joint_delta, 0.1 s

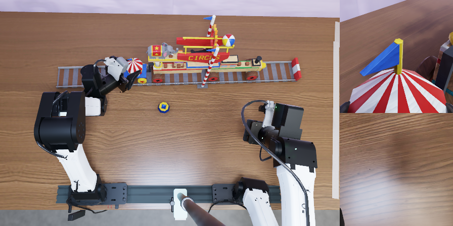R joints -9 52 46 -59 0 0, 205 -282 168, 42 -6 -91, -16 -99 -1, 70. L joints 0 121 46 53 44 15, 463 143 86, 69 -68 -26, -70 -71 1, 62. Camera 40 21 912, 28 -2 -96, 0 -100 2

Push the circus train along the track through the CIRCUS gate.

R500500500500500500499 L451500489533430468495
